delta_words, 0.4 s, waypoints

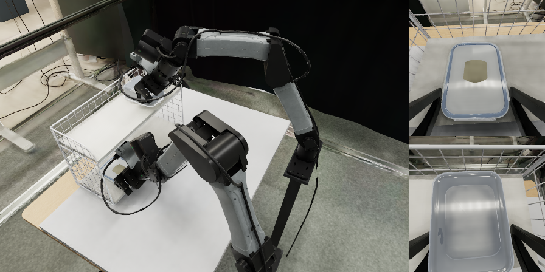R -170 552 771, -48 81 33, 52 -4 85, 97. L -243 744 592, -66 64 39, 51 0 86, 97. Camera 774, 0 70 72, 100 0 0

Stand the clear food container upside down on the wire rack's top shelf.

R left 8 up 18 near 3 ccw 1 tipleft 4 open 1 L left 1 up 13 away 1 tipaway 3 tipleft 4 open 1
